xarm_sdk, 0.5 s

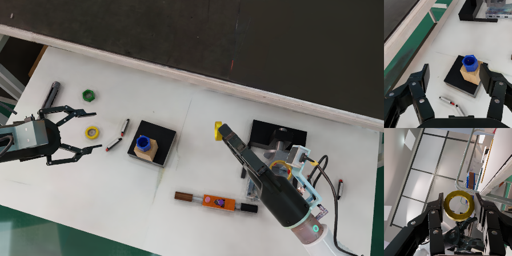R 463 -16 321, 57 78 26, 29 10 -95, 41. L 429 274 256, 49 -71 -51, -87 -38 -31, 70. Camera 232 5 931, 34 7 -94, 20 -98 0
right.set_servo_cartesian([462.7, -15.5, 321.1, -74.9, -10.0, -39.2])
right.set_gripper_position(368)
left.set_servo_cartesian([429.2, 274.4, 256.3, -148.8, -53.6, -92.2])
left.set_gripper_position(628)

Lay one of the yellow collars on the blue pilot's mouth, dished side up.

right.set_servo_cartesian([447.8, 42.1, 334.6, -70.7, 2.4, -35.9])
right.set_gripper_position(0)
left.set_servo_cartesian([420.8, 227.3, 291.4, -178.1, -69.3, -61.4])
left.set_gripper_position(635)
